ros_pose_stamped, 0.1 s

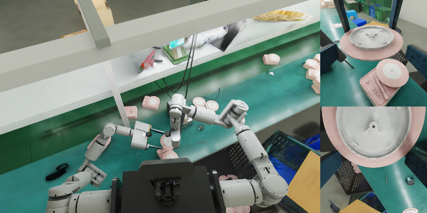R 352 -89 192, 0 -5 -100, 100 -7 0, 86. L 363 -6 187, -17 -93 -34, -98 18 -1, 93. Camera -103 21 1254, 56 -3 -83, -7 -100 -1
right_pose: {position: {x: 0.3519, y: -0.0895, z: 0.1919}, orientation: {x: 0.731, y: 0.682, z: -0.017, w: 0.017}}
right_gripper: {position: 0.0858}
left_pose: {position: {x: 0.3626, y: -0.0064, z: 0.1866}, orientation: {x: 0.522, y: -0.631, z: 0.371, w: 0.438}}
left_gripper: {position: 0.0931}

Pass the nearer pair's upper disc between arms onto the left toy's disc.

right_pose: {position: {x: 0.3520, y: -0.0895, z: 0.1921}, orientation: {x: 0.731, y: 0.682, z: -0.017, w: 0.016}}
right_gripper: {position: 0.0800}
left_pose: {position: {x: 0.3621, y: -0.0094, z: 0.1867}, orientation: {x: 0.525, y: -0.628, z: 0.373, w: 0.437}}
left_gripper: {position: 0.0940}
